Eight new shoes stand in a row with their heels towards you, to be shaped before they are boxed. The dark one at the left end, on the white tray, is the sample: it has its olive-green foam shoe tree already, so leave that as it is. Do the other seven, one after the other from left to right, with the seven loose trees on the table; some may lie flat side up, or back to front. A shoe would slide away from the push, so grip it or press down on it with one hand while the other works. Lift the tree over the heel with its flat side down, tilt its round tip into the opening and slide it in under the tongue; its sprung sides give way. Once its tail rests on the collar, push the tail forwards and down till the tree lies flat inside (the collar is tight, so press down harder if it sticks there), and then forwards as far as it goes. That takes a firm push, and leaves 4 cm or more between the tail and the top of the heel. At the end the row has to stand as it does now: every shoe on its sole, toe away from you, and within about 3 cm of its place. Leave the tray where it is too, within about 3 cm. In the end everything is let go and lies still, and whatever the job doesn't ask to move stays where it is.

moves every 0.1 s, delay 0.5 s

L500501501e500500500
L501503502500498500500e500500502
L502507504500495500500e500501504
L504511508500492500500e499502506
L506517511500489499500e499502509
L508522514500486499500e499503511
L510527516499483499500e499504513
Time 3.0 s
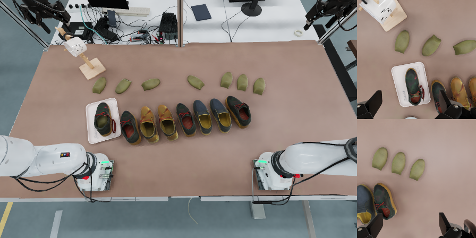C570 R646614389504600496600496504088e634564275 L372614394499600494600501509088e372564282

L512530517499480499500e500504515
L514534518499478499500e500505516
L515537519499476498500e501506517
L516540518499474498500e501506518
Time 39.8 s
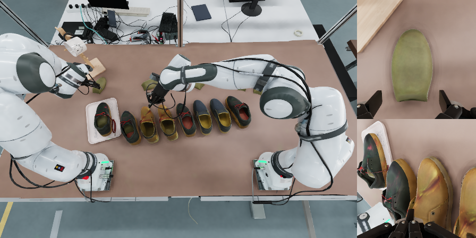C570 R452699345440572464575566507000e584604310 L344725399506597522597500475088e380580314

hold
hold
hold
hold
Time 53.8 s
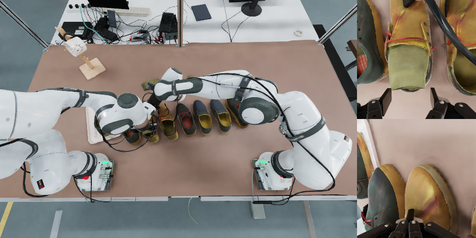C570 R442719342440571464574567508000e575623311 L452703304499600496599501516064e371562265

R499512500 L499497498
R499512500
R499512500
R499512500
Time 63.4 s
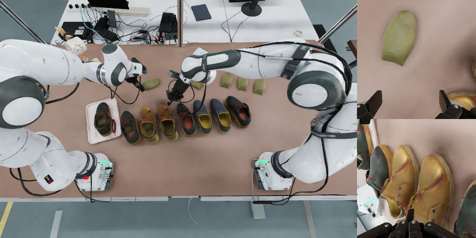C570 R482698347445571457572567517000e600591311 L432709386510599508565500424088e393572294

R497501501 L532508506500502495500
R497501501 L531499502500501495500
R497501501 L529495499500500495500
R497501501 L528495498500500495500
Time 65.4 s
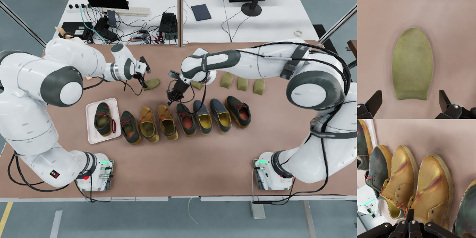C570 R482699347445571457572567517000e600592311 L436725405516598508544500410088e401586312

L501519500
L502527501500501501500
L503528502
L505526503
L506517505
L506509506
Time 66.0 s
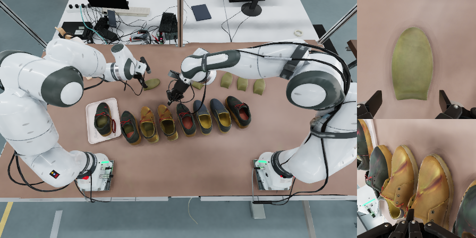C570 R482699347445571456572567517000e600592311 L436726404516598507544500410088e401587313

L506504506
L505501505
L504501504
L501502502
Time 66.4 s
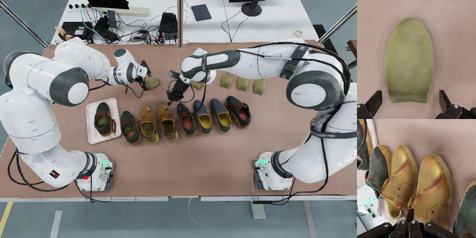C570 R482699347445571456572567517000e600592311 L435733403514599507543500410088e403590315

L499502501500500499460
L499502501500500500460
L500501500500500500460
L501500500500500500460
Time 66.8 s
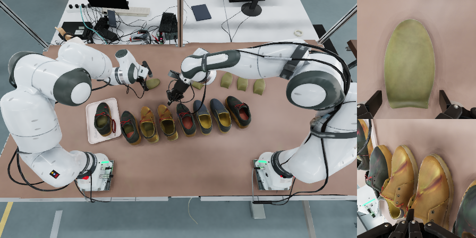C570 R482699347445571456572567517000e600592311 L437734404515599508543501410088e404591316

L500502497499500500460
L499503496499500500460
L499503496499500500460
L499502496499500500460
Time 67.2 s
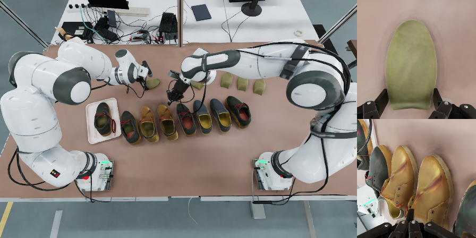C570 R482699347445571456572567517000e600592311 L437734405516598508543500410064e403592317

L499502497
L499502497
L499502497
L499502497
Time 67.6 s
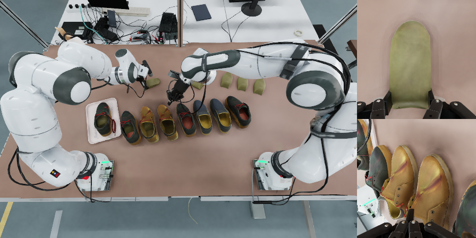C570 R482699347445571456572567517000e600592311 L437734406516598508543500410054e403592317

L499496496
L499489495
L499474490499499501490
L500459485498498501490
L504444469496491503490
L508433456494485504490
L512430442492479506490
L515433433491476507490
L515437427490474507490
L515440426489472508490
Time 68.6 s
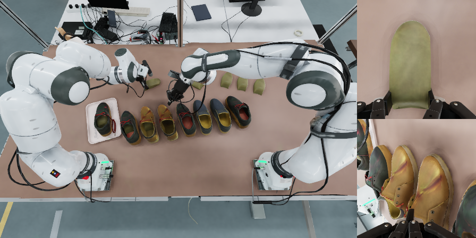C570 R482699347445571456572567517000e600592311 L438732404516598506544498410054e403589315

L513442428490472508490
L512444432491472508490
L514447433491472507490
L517451432491472507490
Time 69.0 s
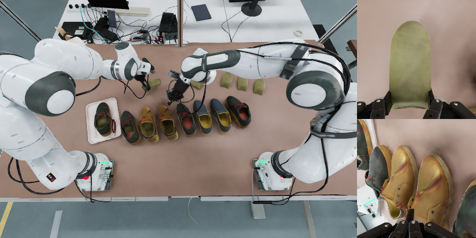C570 R482699347445571456572567517000e600592311 L444716388511599498561492421054e401579302

L522459433491472508490
L527466434492473508490
L532472434491472508490
L537475432491471508490
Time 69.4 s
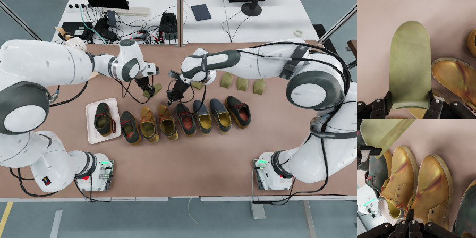C570 R482699347445571456573567517000e600592311 L450704369507599488578488439054e396571291

L539476432490471507490
L539475434490471506490
R496505499 L538475434490471506490
R491509498 L538474434490471506490
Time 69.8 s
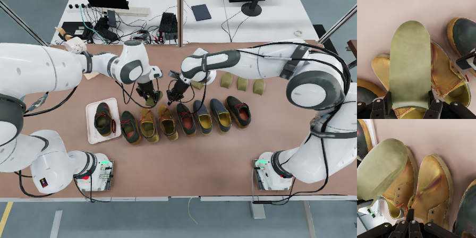C570 R482699347445571456573567517000e600592311 L459692345504597476594488468054e390567282

R479521497 L534481436492475505490
R467533496 L529488439494480504490
R463541499 L519495451497487503490
R463545502 L513500464500491501490
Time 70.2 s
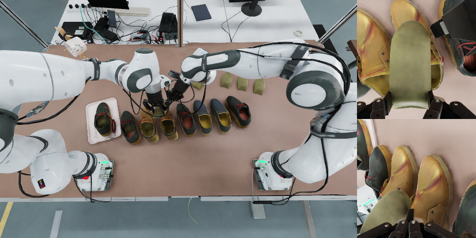C570 R482699347445571457573567517000e599592311 L472688323504594466600494495054e390566279

R471542506 L506498481502493500490
R480536509500502502500 L502495493502494499490
R486525511500502503500 L500491500502495499490
R489517510500502503500 L500489503502495499490
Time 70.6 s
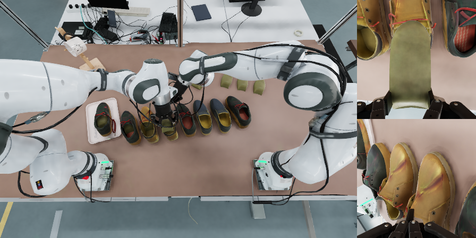C570 R479702345446572456573565518000e597594312 L483686303507590458599500516054e391565276

R490510509 L500489503502496499490
R490507507501500503500 L500489503502496499490
R491507507 L499490502502496499490
R491507506 L498493501
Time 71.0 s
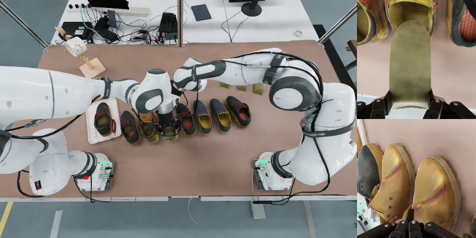C570 R474712343447572456574565517000e592601314 L485688295507590457598501519054e392565274

R492508505 L498497500
R492508505
R492508504 L500502500
R493507503 L501503501
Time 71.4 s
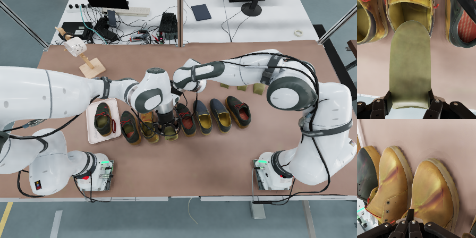C570 R473714344446572456574565517000e591603315 L486687296509590458598501522054e391565274

R494504502 L501502502
R496500500 L501502502
R498497499 L501502503
R500496499 L501502503
